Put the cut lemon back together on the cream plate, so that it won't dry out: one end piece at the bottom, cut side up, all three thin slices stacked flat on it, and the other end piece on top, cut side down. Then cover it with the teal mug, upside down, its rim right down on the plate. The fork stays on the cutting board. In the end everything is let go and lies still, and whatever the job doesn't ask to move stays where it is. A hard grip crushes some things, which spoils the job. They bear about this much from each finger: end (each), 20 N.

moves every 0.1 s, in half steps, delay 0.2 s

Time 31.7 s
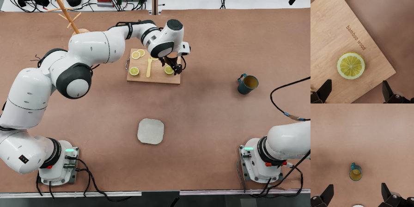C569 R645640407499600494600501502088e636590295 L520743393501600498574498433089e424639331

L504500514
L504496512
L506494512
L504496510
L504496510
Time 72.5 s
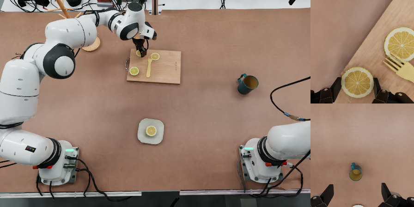C569 R645640407499600494600501502088e636590295 L475753433500600500549500413061e402645348

L500504498500500500489
L500504498500500500489
L500504498500500500489
L500504498
L500504498
L500504498
L500504498
L500504498
L500504498
L500504498
L500504498
L500504498
L500504498
L500504498
L500504498
L500476496
L500450496
L504424460
L506400424
L509412374
L505432338
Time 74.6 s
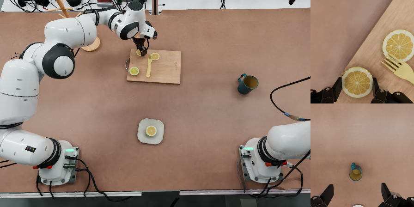C569 R645640407499600494600501502088e636590295 L477750432500600501549500413057e402642346

L497456318
L491472310
L487478312
L489478316
L491474322
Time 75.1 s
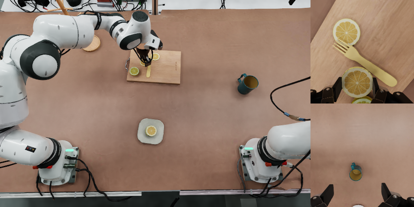C569 R645640407499600494600501502088e636590295 L483743406500600501548501412057e400624338

L493472326
L497470328
L499470330
L503470330
L503470332
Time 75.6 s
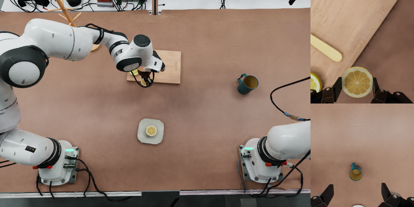C569 R645640407499600494600501502088e636590295 L485744373500600499548499412057e399612327

L505470334
L505470336
L507470340
L509472340
L509472344
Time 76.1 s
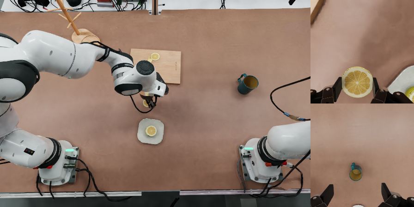C569 R645640407499600494600501502088e636590295 L489744340500600498548499412057e401604315

L511474346
L509490376
L507508402
L502522446
L502530480
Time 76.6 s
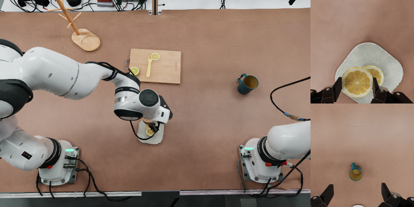C569 R645640407499600494600501502088e636590295 L492744310499600498548499412057e404601306

L504530502
L508530508
L510520506
L512510502
L516500502
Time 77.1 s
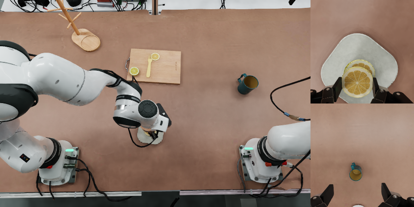C569 R645640407499600494600501502088e636590295 L490749305499600500549500413057e407602305

L516494504
L516492504
L516492504
L516492504
L512494504
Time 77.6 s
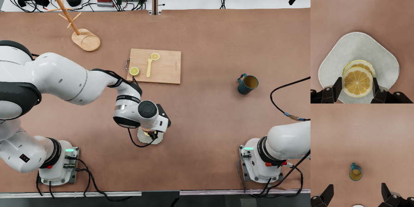C569 R645640407499600494600501502088e636590295 L490751304500600499549500413057e408603306

L506496504
hold
hold
hold
hold
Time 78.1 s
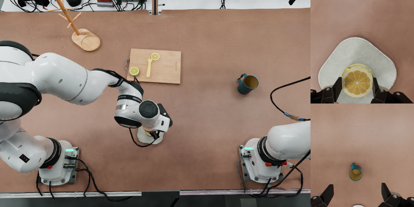C569 R645640407499600494600501502088e636590295 L492750305501600500549500413057e408603306

hold
L498500500500500500514
L498500500500500500510
L498500500500500500533
L498500500500500500522
L500472504500500500520
L500444508500500500507
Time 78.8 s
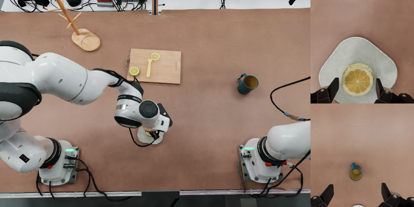C569 R645640407499600494600501502088e636590295 L492750305501600500549500413075e408602306

L502428552
L501420598500504500500
L497436646500506500500
L497458666500508500500
L501480670496508500500
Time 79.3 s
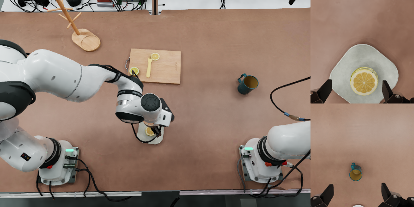C569 R645640407499600494600501502088e636590295 L494744309500600500549500413089e405601305

L507494664494508498500
L515502660492510498500
L519508660492510498500
L523510662492510498500
L525510666494510498500
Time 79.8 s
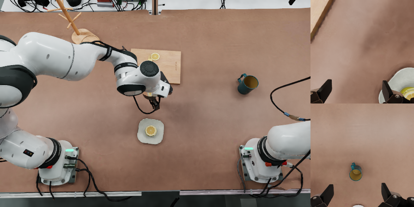C569 R645640407499600494600501502088e636590295 L493738346500600503546503411089e401604314

L525510670494512498500
L525508670494512498500
L525508672494512498500
L527508674496512498500
L527508676496512498500
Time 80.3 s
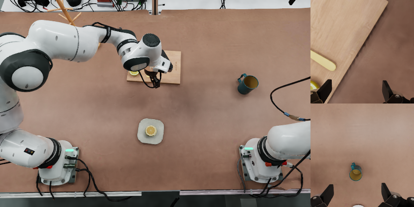C569 R645640407499600494600501502088e636590295 L494738377499600502543502410089e403614327

L529508676496510496500
L529514676496510496500
L531520676496510496500
L531546640496510496500
L531572604496510496500
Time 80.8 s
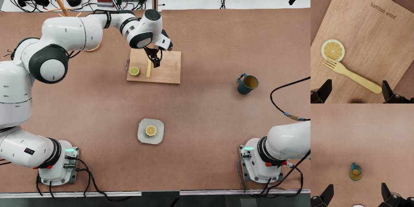C569 R645640407499600494600501502088e636590295 L495738406499600501539502408089e407629338

L530582560498508496500
L524578532498506496500
L518556518498506496500
L512534514500506496500
L508510514500506496500
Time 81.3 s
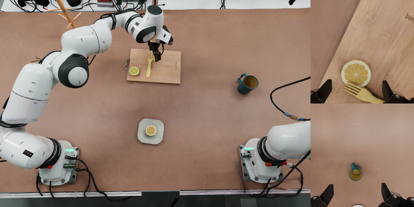C569 R645640407499600494600501502088e636590295 L497751424499600500537500407089e415653343

L506498512502506496500
L506494510502506498500
L506494508500508498500
L506494508500506498500
L506496506500506496500
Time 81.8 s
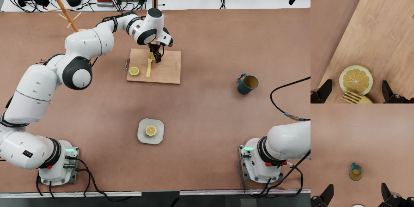C569 R645640407499600494600501502088e636590295 L498754425499600500538500407089e416657344

L504498504
hold
hold
hold
hold
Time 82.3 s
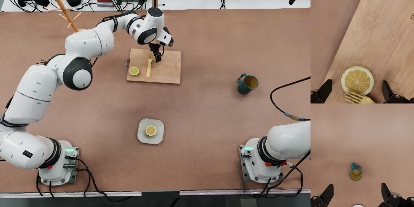C569 R645640407499600494600501502088e636590295 L498754426499600500535501406089e416657343

hold
hold
hold
hold
hold
hold
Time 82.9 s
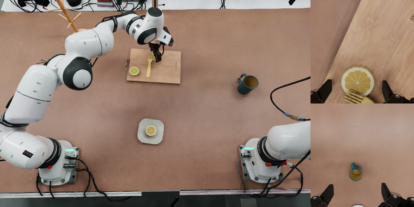C569 R645640407499600494600501502088e636590295 L499754426500600500535500406089e416658343

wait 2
L500500498500500500491
L500500498500502500491
L500500498500500500484
L500500498500500502492
L500500498500500502493
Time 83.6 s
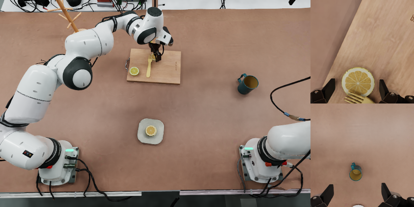C569 R645640407499600494600501502088e636590295 L499754426501600500535500406080e416658344

hold
hold
hold
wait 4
L498498500500500500494
L498498502500500500494
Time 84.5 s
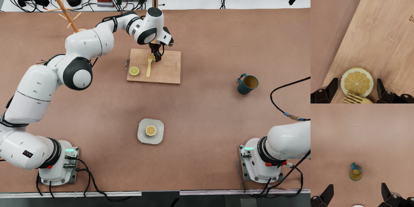C569 R645640407499600494600501502088e636590295 L499754426501600500535500406072e416658343

L498498502500500500494
hold
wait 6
L498500502500500500495
L498500502500500500495
hold
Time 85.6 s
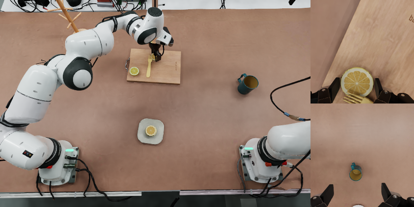C569 R645640407499600494600501502088e636590295 L499754426501600500535500406066e416658343

hold
hold
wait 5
L500502498500500500484
L500502498500500500484
L500502498500500500485
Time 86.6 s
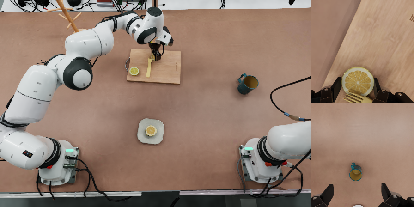C569 R645640407499600494600501502088e636590295 L499754426501600500535500406060e416658343

L502504496498500500489
L502504496498500500489
L502504496500500500489
L502504498
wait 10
L504500518506500496490
L506498538512500490490
L508496560518500486490
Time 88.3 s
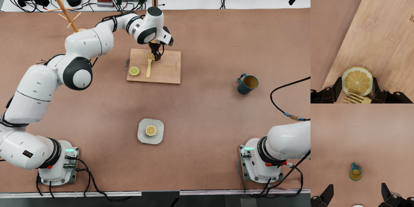C569 R645640407499600494600501502088e636590295 L499753426501600500535500406057e416658344

L504492574520500484490
L498466568518500486490
L494440556514500490490
L490422500510500496490
L488404446
